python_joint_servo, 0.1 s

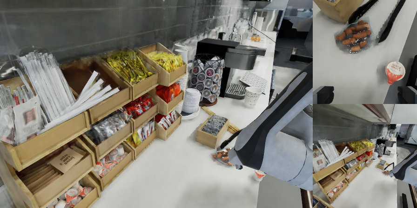R joints 54 15 -15 -153 121 198 27, 309 64 81, 24 -24 -94, -89 -44 -12, 78. Camera 374 616 550, 42 -77 -48, -87 -49 3
arm.servo_j([0.945, 0.269, -0.267, -2.677, 2.103, 3.462, 0.472])
arm.gripper.move(0.078)

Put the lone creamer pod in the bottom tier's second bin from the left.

arm.servo_j([0.984, 0.370, -0.262, -2.650, 2.236, 3.574, 0.461])
